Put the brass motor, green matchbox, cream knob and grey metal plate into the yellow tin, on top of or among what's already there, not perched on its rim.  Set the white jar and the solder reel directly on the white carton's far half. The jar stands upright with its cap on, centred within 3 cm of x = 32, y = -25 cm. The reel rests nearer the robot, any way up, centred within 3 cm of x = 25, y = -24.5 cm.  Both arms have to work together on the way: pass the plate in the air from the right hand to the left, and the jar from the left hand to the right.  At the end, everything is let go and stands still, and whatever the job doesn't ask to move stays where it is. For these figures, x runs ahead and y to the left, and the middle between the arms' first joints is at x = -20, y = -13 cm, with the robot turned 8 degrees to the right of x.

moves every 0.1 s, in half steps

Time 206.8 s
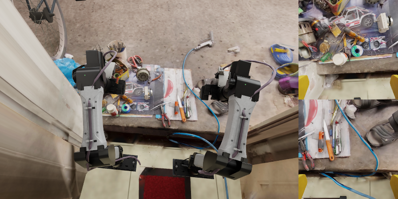C561 R580661343502591542600502492094 L461658351505589546599500489094

L498530496
L494560492
L494564490
L487558481512504499500
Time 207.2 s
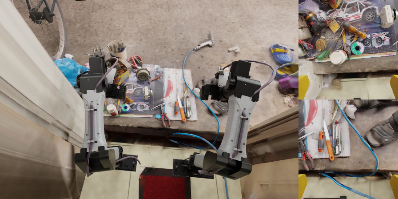C561 R580661343502591542600502492094 L460669350505590544599499490094

L479554475522508497500
L476560465526512497500
L491540474520514495500
L493542474522518495488
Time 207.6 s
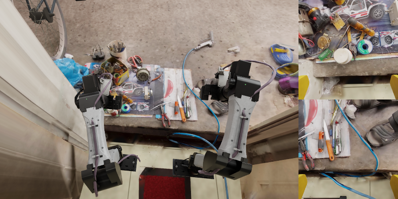C561 R580661343502591542600502492094 L455679345505585553600500491091

L485546477528520495488
L480556467530522495494
L495536478526524495500
L502538494528526497500
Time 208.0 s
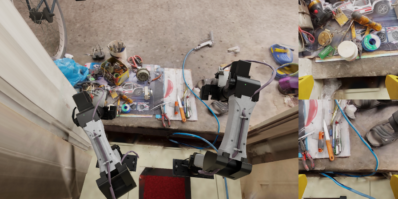C561 R580661343502591542600502492094 L450690339509579561599498488083

L502542504532526497500
L502550500530522495500
L506542500526522495500
L510518504522520497500
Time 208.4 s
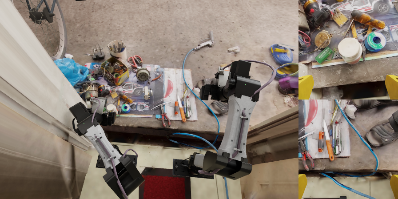C561 R580661343502591542600502492094 L448700338514572568598497483083

L515510511520518499500
L513508517520514501500
L513512515516510499500
L513510511512508497500
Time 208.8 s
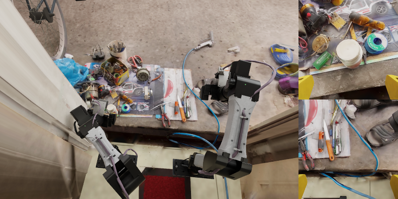C561 R580661343502591542600502492094 L448703340516567572598499479083

L513508511512508495500
L511506512510508496500
L513506511510508496500
L511506512510506496500
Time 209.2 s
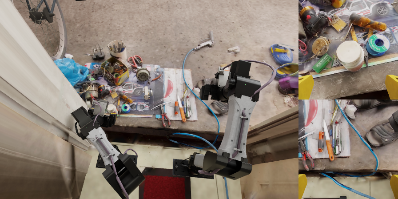C561 R580661343502591542600502492094 L448705341516565574597501478083

L512506507508506496500
L512502505506506496500
L512496505506506496500
L510494508506504496500
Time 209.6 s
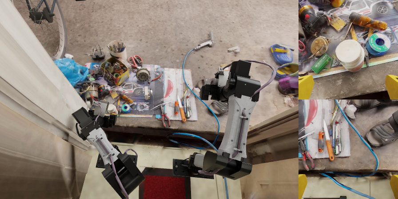C561 R580661343502591542600502492094 L448706341517565575597501477083

L510494506506504496500
L510494506506504496500
L508494506506504496500
L508492506506504496500
L508492506506504496500
L508492506506504496500
L508492506506504496500
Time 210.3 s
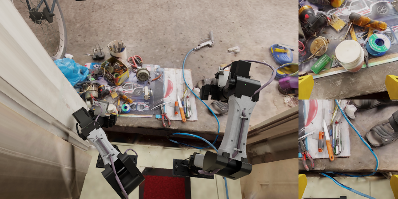C561 R580661343502591542600502492094 L448706341517564575597501477083

L508492506506504496500
L508494506506504496500
L506496504
L504500500
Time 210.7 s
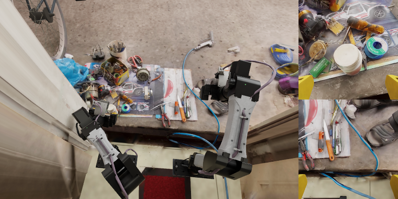C561 R580661343502591542600502492094 L449705342519562576597500476083

hold
hold
hold
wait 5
L499518518
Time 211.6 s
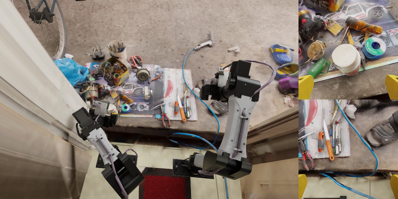C561 R580661343502591542600502492094 L449706343520561577597500475083

L499532532
L501536526
L501536520492494496500
L497530522494492500500
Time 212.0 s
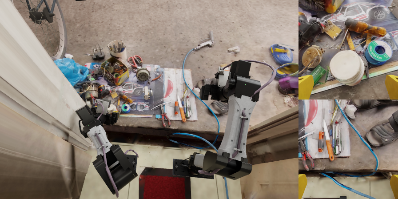C561 R580661343502591542600502492094 L450711348522560577596500472083

L497526522494492500500
L495522512492492500500
L494518510494492500500
L493514512496492502500
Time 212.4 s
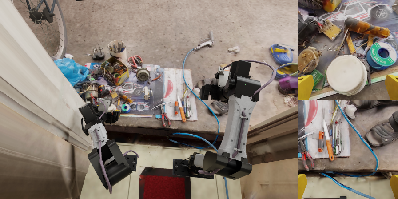C561 R580661343502591542600502492094 L451714351523561576596499472083

L494516510496494502500
L494516510496494502500
L494516510496494502500
L497516512496494502500
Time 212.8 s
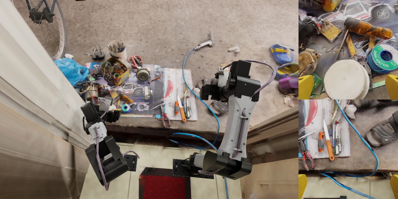C561 R580661343502591542600502492094 L451716353523561576596498472083

L494512508496492502500
L492508502496492502500
L490504500496492504500
L490502500496494504500
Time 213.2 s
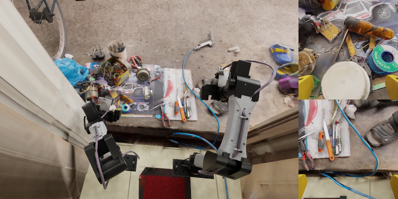C561 R580661343502591542600502492094 L452717354522562575596498473083

L490502500498494504500
L490502500498496504500
L490502500498496504500
L490502500498496504500
L492500500498496504500
L492500500498496504500
L490500500498494504500
L490500500498494504500
L490500500498494504500
L490500500498496504500
L490500500498496504500
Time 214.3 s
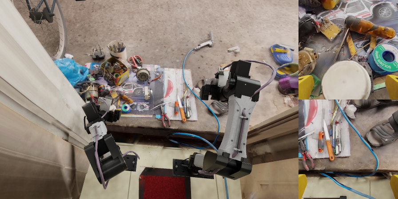C561 R580661343502591542600502492094 L452717354522562575596498474083

L492500502
L492500502
L492500500
L494500500
L494500502
L494500500
L494498500
L494498502
L494500502
L494498502
L494500500498496502460
L494498502500496502460
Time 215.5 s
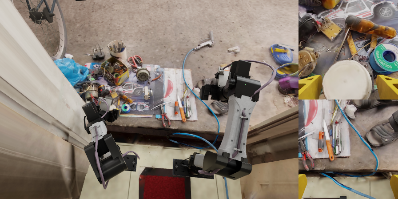C561 R580661343502591542600502492094 L451717354521562575597498474056

L494498502500496502460
L496498500500498502460
L496498500500498502460
L496498502500498502460
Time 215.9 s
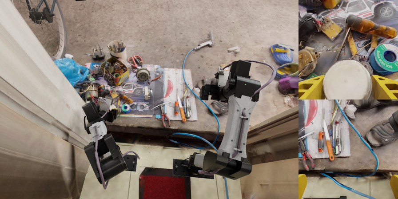C561 R580661343502591542600502492094 L451717354521562575597498474049

R476510511504488504500 L494470504506498506490
R451520522510476508500 L492442506514498509490
R431526531515464511500 L498416510515508511490
R417522530519454515500 L501400518512516509490
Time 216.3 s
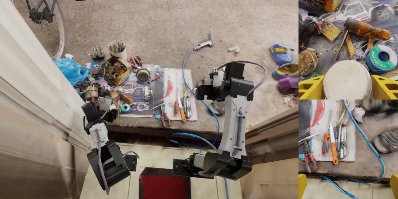C561 R575666347495589545600505502094 L452713352522563575596498474049

R417518530521450517500 L516398537510532510490
R415520530521448517500 L532398553514544509490
R415522532521446517500 L551418560512552505490
R415522532521446519500 L561438559508554504490
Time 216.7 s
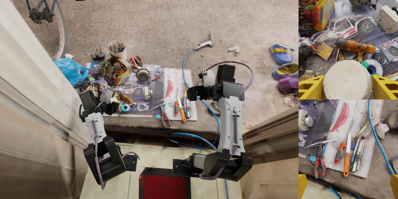C561 R565671354477583551596510526094 L457702358535564569590498456049

R418524536521444519500 L569450559508554502490
R420530538521444519500 L571452559508552502490
R422540540517444519494 L575456557508552500490
R424544536517444519494 L577460555508552500490
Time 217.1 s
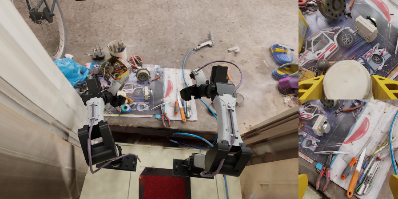C561 R555677362459575552586513550091 L469699366553565554575494434049

R423542534517444519495 L580462550510552500490
R423540530519442519500 L582462546512552499490
R439524517515456515500 L558464533514538499490
R436524511515458515500 L559464529516538497490
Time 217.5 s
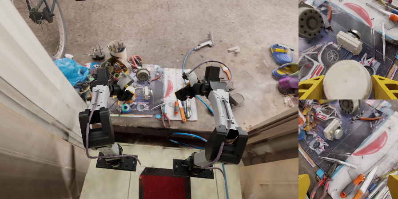C561 R547684368443568546571514569088 L480698372564565540558493418049

R431524515517454517500 L569464529514542497490
R442522509513462513500 L557468527514534497490
R438528507513460515500 L563470523514536495490
R430524509519456517500 L571470519512540495490
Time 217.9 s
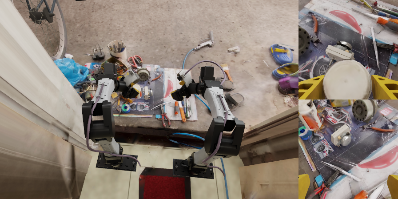C561 R540688371432562539557512581088 L490697374571565528542493410049

R440520505513464515500 L557472519512534495490
R436524499513460515500 L563474517512530495490
R430520503517456517500 L567474513512528495490
R440514503515464513500 L551474514510520496490
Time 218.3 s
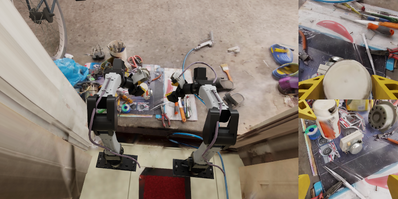C561 R531695372422556528541512590088 L500696376574564518528495404049

R440508505517464515500 L530476509508514494490
R442492511523466515500 L512478507508508494490
R440494511521466515500 L506478510508506494490
R454492508517474513500 L506478510508504496490
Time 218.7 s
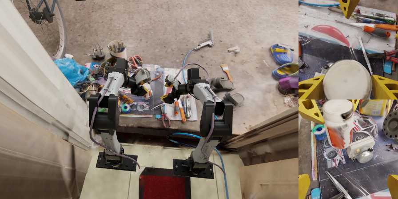C561 R524699372417552519527509596088 L502696375575564516525495403049

R460486510515480511500 L504478510506504496490
R463484512515484511500 L504478510506504496490
R462486510512486509500 L504478510506504496490
R466490508508488510500 L504478510508504496490
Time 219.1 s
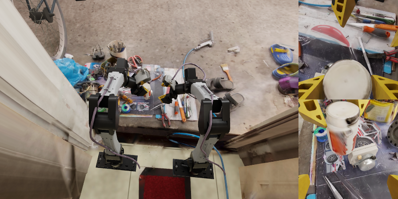C561 R521700373414549516522505597088 L502696375575564516524495403049

R468490507506490508500 L504480510508504496490
R468490507506490508500 L504480510508504496490
R468490507506490508500 L504480510506504496490
R472488507506490508500 L504480510506504496490
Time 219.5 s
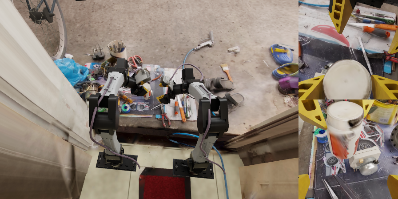C561 R518702373414548514519505598088 L502696375575564516524495403049

R476486507506492508500 L504480510508504496490
R480482507506494508500 L504478510508504496490
R482482507506494508500 L504480510506504496490
R484484505504494508500 L504478510506504496490
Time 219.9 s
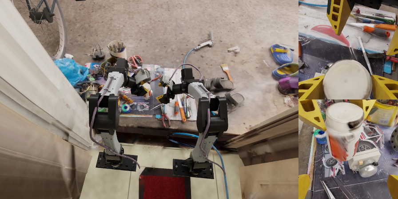C561 R517702373413548514518503598088 L502696375575564515524495403049

R484484503504494508500 L504478510508504496490
R484484505504494506500 L504478510508502496490
R484486503502494506500 L504480510508502496490
R484484503502494506500 L504480510508502496490
R486484505502494506500 L504480510506502496490
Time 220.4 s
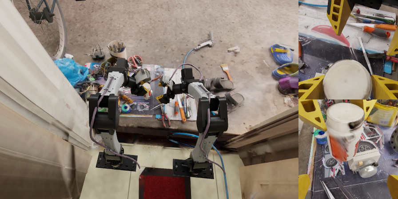C561 R517702374413548514518503598088 L503696376575564516524495403049

R484484503502494506500 L504480508506502496490
R484486503504494506500 L504480508506502496490
R486486503504494506500 L504480508506502496490
R486486503504494506500 L504480508506502496490
R484486503502494506500 L504480508506502496490
R486486503502496506500 L504480508506502496490
